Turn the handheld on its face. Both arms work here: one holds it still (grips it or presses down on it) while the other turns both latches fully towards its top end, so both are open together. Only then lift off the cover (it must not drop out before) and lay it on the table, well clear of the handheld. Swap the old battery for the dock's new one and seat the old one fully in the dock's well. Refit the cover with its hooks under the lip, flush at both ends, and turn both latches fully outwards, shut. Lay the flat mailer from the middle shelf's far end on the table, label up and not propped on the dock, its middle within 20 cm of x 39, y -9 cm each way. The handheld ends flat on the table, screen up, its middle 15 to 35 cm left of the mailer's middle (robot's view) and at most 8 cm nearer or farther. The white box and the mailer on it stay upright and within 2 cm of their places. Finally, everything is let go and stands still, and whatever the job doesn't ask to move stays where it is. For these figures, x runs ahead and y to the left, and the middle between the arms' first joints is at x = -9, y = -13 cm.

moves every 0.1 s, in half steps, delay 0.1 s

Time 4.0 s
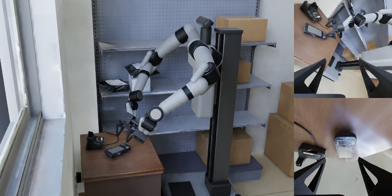C521 R464720664463587469566502425089e511617737 L497675614497537593553422533089e567600587

R499514493 L502502496505496496500
R501512494496498501500 L505502496505498496500
R502510493 L506502498505498496500
R501512494498496501500 L504502499506498498500
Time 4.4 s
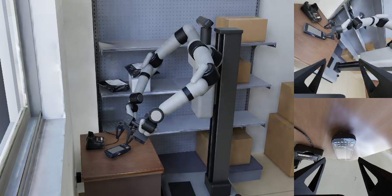C521 R464722664462586466567500426089e512620737 L496675613496535594551420532089e566601587

R501512494498494501500 L503502498505498496500
R501506494 L503504498
R500502497 L503502500
L506502501
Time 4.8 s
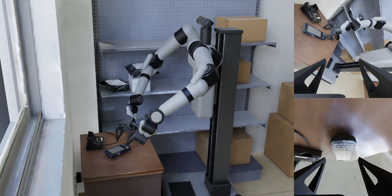C521 R464723663462586465568500427089e512621736 L496675613495533594550419531089e566601587

L506502501
L506502501
L504502499
hold
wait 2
